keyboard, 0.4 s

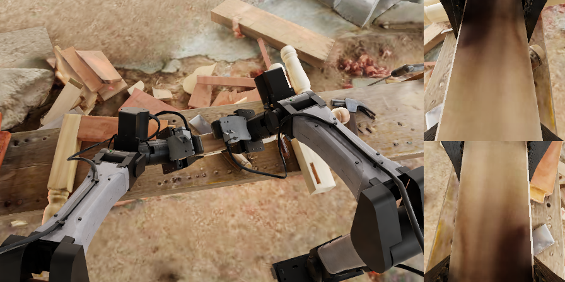R 30 663 308, -70 72 2, -24 -25 94, 47. L -39 677 296, 77 55 33, 23 25 -94, 47. Camera 799, 0 91 42, 100 0 0

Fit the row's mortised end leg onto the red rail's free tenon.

R> x44 L> x44
